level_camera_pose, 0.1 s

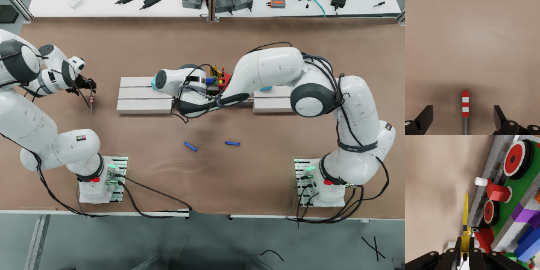R 20 1004 572, 52 82 24, -25 -12 96, 12. L -634 1093 666, -1 100 5, 98 0 17, 83. Camera 1157, -2 93 36, 100 2 0
R505751393552582524475488596012 L342773417499600505598500517083

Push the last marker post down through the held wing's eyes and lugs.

R505751393553582524475488596000 L342773417499600505598500517082
